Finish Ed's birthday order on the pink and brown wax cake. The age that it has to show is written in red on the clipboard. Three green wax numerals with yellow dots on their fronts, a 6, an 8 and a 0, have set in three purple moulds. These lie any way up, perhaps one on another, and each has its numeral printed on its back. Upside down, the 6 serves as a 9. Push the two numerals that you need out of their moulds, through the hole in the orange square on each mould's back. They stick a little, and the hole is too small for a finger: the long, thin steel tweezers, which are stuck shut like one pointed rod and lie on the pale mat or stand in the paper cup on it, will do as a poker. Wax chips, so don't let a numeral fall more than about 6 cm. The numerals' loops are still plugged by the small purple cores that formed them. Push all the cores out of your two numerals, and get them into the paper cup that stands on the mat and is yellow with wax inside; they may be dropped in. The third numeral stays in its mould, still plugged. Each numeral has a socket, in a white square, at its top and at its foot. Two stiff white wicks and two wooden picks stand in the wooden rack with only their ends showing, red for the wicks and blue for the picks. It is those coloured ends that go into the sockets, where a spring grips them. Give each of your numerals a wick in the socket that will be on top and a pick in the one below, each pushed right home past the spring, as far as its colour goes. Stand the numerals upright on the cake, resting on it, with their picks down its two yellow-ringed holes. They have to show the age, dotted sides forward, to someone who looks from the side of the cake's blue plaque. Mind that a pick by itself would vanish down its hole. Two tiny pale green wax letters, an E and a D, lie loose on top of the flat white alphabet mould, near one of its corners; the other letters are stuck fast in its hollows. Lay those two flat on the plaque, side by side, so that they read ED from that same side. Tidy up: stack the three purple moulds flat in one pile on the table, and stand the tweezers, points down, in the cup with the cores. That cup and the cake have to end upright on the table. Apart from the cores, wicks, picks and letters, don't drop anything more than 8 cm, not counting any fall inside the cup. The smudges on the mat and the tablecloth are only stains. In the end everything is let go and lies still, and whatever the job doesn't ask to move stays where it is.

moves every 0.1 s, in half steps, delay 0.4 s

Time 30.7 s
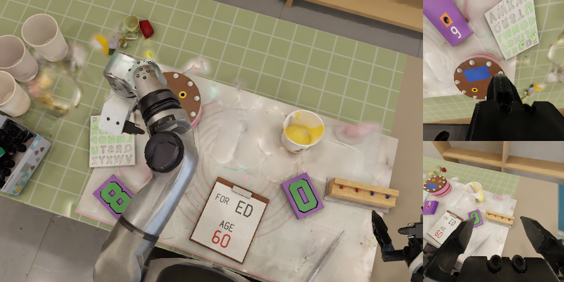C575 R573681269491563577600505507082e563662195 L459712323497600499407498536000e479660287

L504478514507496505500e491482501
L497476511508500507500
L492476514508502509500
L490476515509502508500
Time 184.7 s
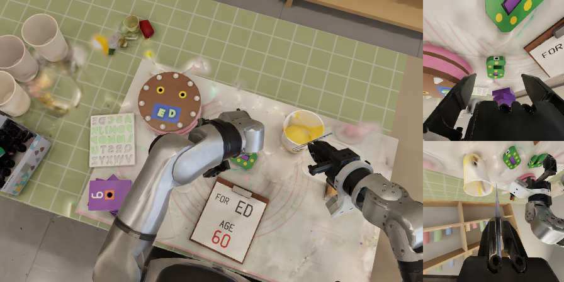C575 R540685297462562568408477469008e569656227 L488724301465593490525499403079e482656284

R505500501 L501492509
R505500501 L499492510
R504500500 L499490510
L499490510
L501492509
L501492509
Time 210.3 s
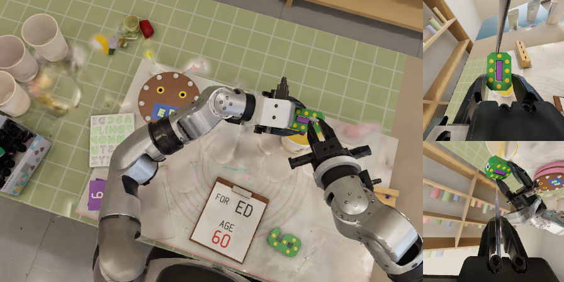C575 R537665302489550586407524474008e567650232 L538693312590544496480532407041e460683290

L502492499
L502492499
L502492499
L502492499
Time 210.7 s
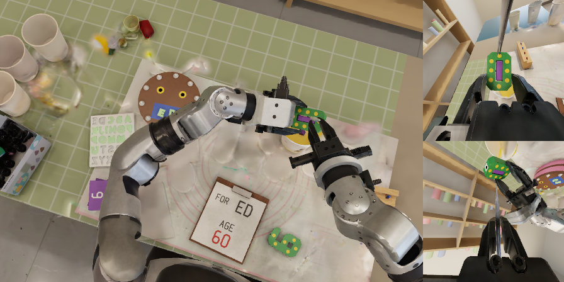C575 R537665302488550586406523474008e567650232 L538693312590543496481533407041e460683289

L502494499
L501494502
L501496502
hold
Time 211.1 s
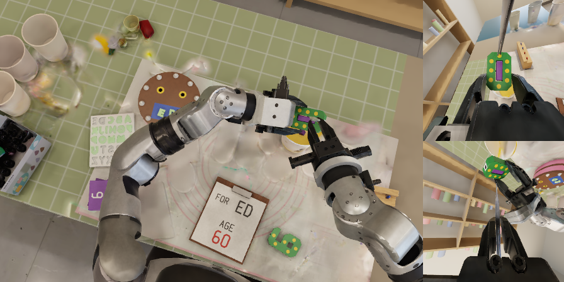C575 R536665302488550586406523474008e567650232 L538692312590543497481533408041e460683289

hold
hold
R502510503
R502522508
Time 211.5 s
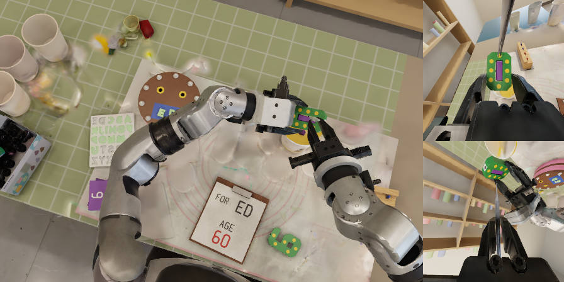C575 R536665302488550586406523474008e567650232 L539692312590543497481533408041e460683289

R501528509
R500528512503502498492
R499524510
R500520507
R501518506
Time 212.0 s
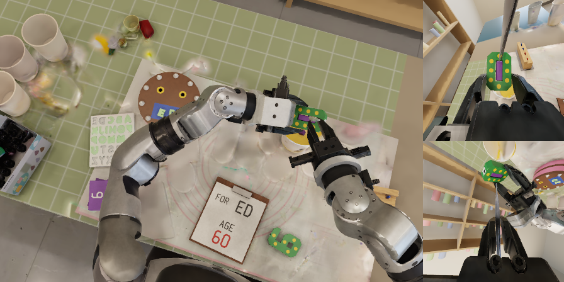C575 R537668303488550586406522474008e567651232 L539692312590543497481534408041e460683290

R501522506
R501522506
R501522506
R500522504
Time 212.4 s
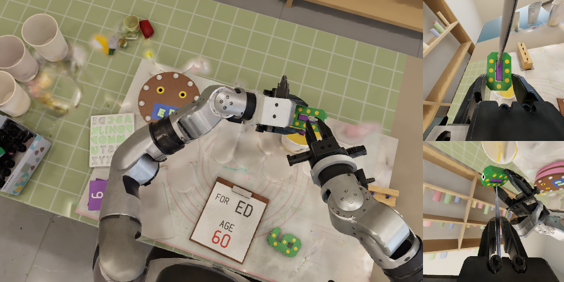C575 R537671304489549586406522476008e568653232 L539692312590543497481534408041e460683290

R502520503
R500516504
R501518506
R500514504
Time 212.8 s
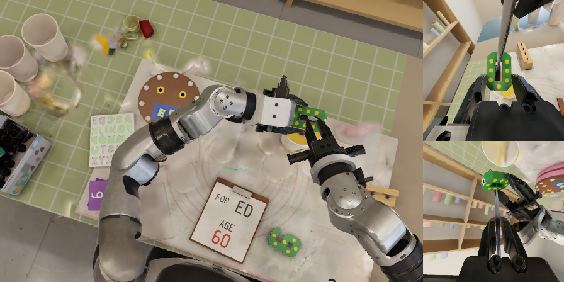C575 R538675305489549586405522476008e568654232 L539692312590543497481534408041e460683290

R498508501
R497504499
R497504499
hold
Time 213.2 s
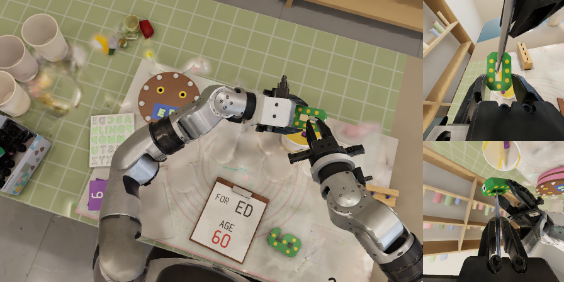C575 R539677306490549586405522476008e569655232 L539692312590543497481534408041e460683290

hold
hold
hold
hold
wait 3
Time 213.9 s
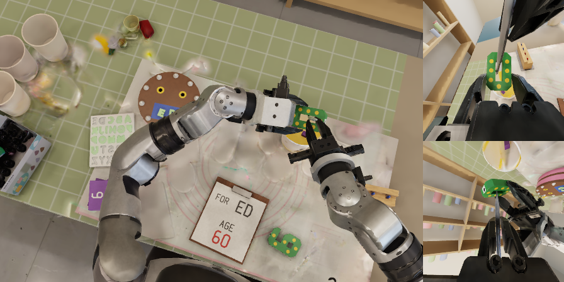C575 R539677306489549586406522476008e569655232 L539692312590543497481534408041e460683290

R497484495
R494468490
R493456483
R497452483
R499466487
R499478491
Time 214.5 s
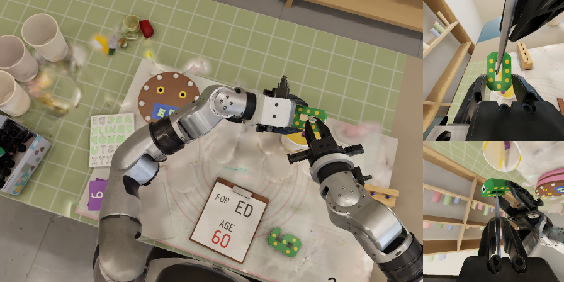C575 R538675305489549586406523474008e568654232 L539692312590543497481534408041e460683290

R500482493 L494508506501498495490
R500476493 L487516514504498491490
R508496509489514513493 L463534535507492484490
R516522528479526524493 L443546556509484479490
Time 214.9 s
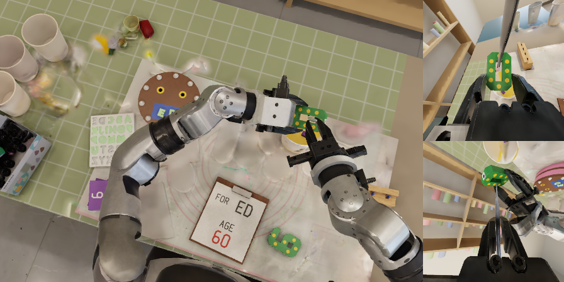C575 R537670303489550586406523474008e568652232 L539692312590543497481534408041e460684289

R525564543462540531492 L411534574505468485490
R534590547455550531493 L391508579500458493490
R532592535460544523493 L401454573498454504490
R526582522472534516493 L428414556492458509490
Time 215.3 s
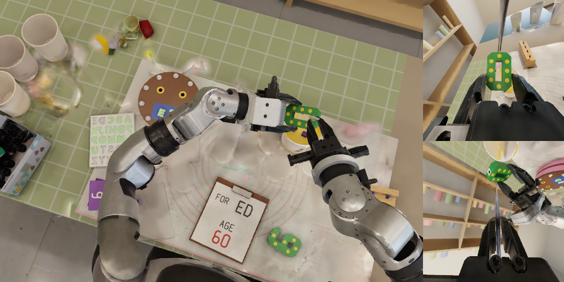C575 R538671306492555583403514481008e566652237 L531699319594535504490537407041e454687287

R518570508486520508493 L453410539490466510490
R506562503495508503493 L460428530488472511490
R501554502 L472462519489480509490
R497550502 L479480515491486505490e506486506
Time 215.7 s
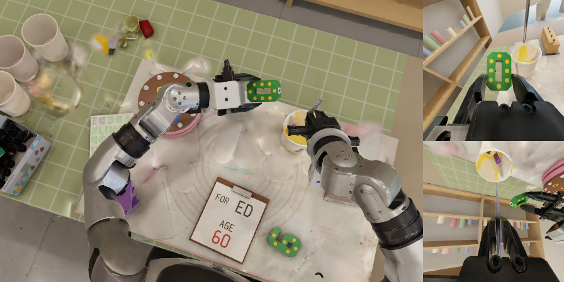C575 R541685311501570571400501501008e565655244 L517692330590536526511538408041e446686286

R495538503 L488498507492494502490e505502501
R498528504e501528502 L492498507
R498516504e501522502 L491504508
R498504504 L494504506
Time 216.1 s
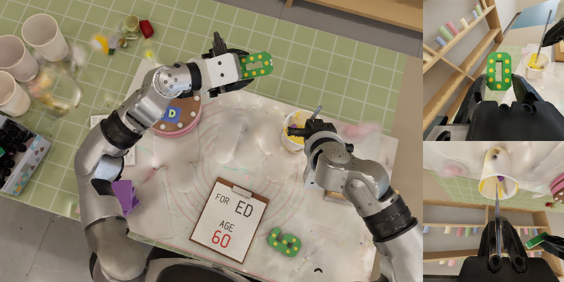C575 R543697311503573568400499506008e565660245 L512682334584542535521535409041e445679288

R499490505 L493502504
R497492502 L493504504
R495492503 L493504504
R497492502 L495504503
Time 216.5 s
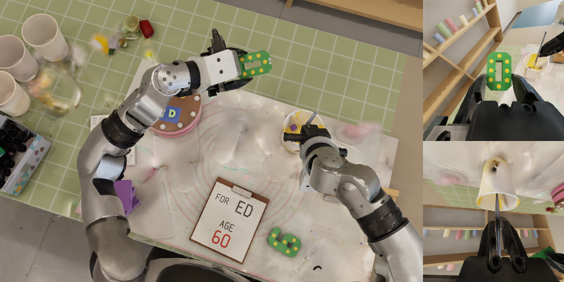C575 R543702311503573568400500505008e566664245 L512681334584542535521534408041e446679289

R497492502 L495504503
R498492501 L496504505
R498492501 L494504506
R498492501 L494504506
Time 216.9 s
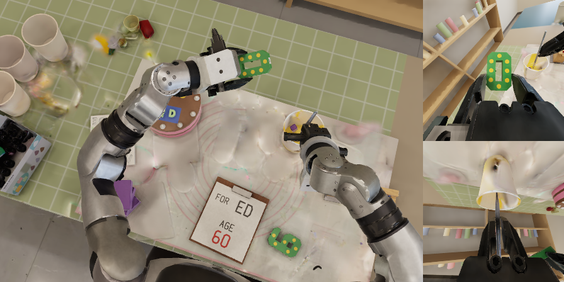C575 R542702311503573568400500505008e566664245 L512681334584542535521534408041e446679289

R499492503 L495504503
R499492503 L495504503
R498492501 L495504503
R498494501 L494504506
R498494501 L494504506
R498494501 L494504506
R498494501 L494504506
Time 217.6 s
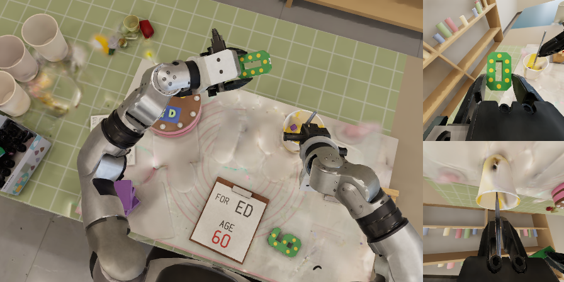C575 R542702311503573569400500505008e566665245 L512681334584542534521533408041e446679289

R498494501 L494504506
R498494501 L497504502
R498494501 L497502502
R500496500 L497502502
L497504502
L497504502
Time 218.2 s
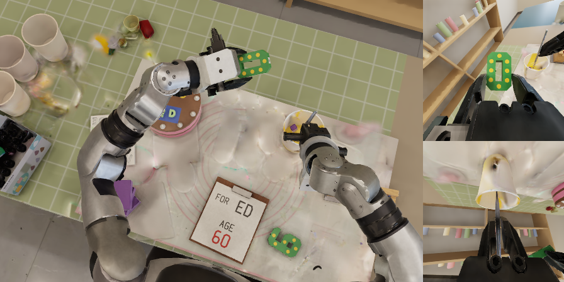C575 R542702311503572569400500505008e566664245 L512681335584542535521533408041e446679289

L497502502
L497502502
L497504502
L497504502
R500498500500500500518 L497502502
R500498500500500500518 L497502502
R498500501500500500515 L497504502
L497502502
L497502502
L497502502
